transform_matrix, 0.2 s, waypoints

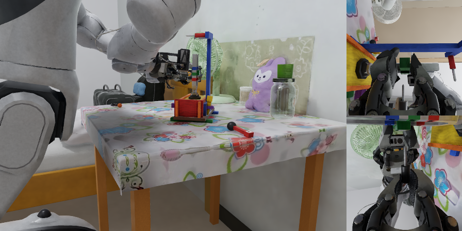R 396 93 159, 85 47 -25, -18 -20 -96, 12. L 484 70 161, 34 -94 -1, 1 -1 100, 16. Camera -22 -813 207, 41 89 -20, 91 -42 0
right matrix: 0.502 -0.180 0.846 0.396 -0.861 -0.197 0.470 0.093 0.082 -0.964 -0.254 0.159; gripper: 0.012
left matrix: 0.939 0.007 0.344 0.484 0.344 -0.013 -0.939 0.070 -0.003 1.000 -0.015 0.161; gripper: 0.016

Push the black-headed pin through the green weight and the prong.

right matrix: 0.500 -0.176 0.848 0.404 -0.862 -0.200 0.466 0.086 0.088 -0.964 -0.252 0.160; gripper: 0.000
left matrix: 0.939 0.011 0.344 0.483 0.345 -0.017 -0.939 0.071 -0.004 1.000 -0.020 0.157; gripper: 0.001
